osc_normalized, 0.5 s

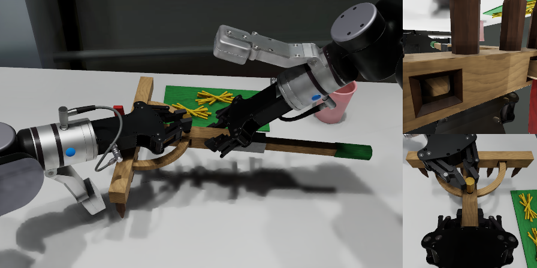R 552 -23 110, 7 70 -71, 99 -10 -1, 24. L 554 26 141, 41 -90 -12, 91 41 -1, 13. Camera 89 35 577, 71 -6 -71, -3 -100 5

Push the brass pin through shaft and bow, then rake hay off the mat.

[-0.001, -0.002, -0.001, 0.000, 0.000, 0.000, 1.00, 0.000, 0.004, -0.037, 0.000, 0.000, 0.000, 0.73]
